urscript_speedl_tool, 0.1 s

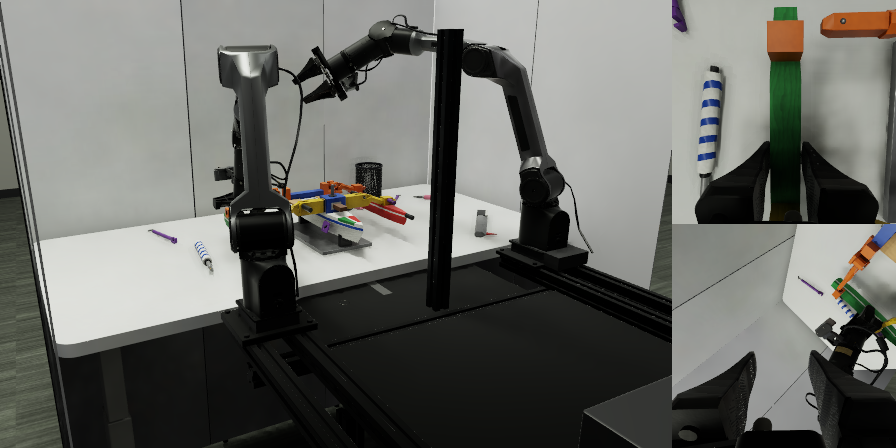R -76 105 1404, -86 51 -4, 45 72 -53, 47. L -205 393 1261, -11 97 22, 88 -1 48, 26. Camera 453, 0 29 96, 100 1 0

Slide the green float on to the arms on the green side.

speedl(in_tool([0.174, 0.163, 0.055, -0.25, 0.07, 1.31]), a=5) # right
rq_move(134) # right
speedl(in_tool([0.000, 0.000, 0.000, 0.00, 0.00, 0.00]), a=5) # left
rq_move(255) # left
